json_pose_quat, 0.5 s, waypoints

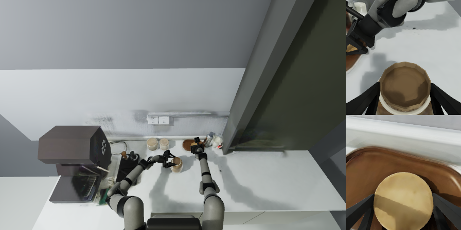R 679 -200 27, 77 17 -61, 22 -98 1, 68. L 485 -12 126, 4 -94 -33, -100 -5 2, 61. Camera -87 1 1227, 70 0 -72, 0 -100 0
{"right": {"position": [0.679, -0.200, 0.027], "rotation": [0.045, -0.893, -0.099, -0.437], "gripper": 0.068}, "left": {"position": [0.485, -0.012, 0.126], "rotation": [0.402, 0.596, -0.558, 0.414], "gripper": 0.061}}

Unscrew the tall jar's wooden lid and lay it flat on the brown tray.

{"right": {"position": [0.682, -0.200, 0.029], "rotation": [0.049, -0.892, -0.102, -0.437], "gripper": 0.052}, "left": {"position": [0.489, -0.013, 0.127], "rotation": [0.398, 0.601, -0.553, 0.419], "gripper": 0.051}}
